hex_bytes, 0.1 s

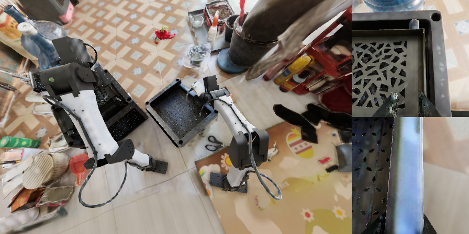R 65 659 357, -40 82 41, 76 5 65, 30. L -375 382 303, -50 72 47, 74 8 67, 22. Camera 777, -9 94 33, 100 10 0

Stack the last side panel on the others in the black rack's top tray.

7D87F384280B7F680AFF5800800800800800800C40
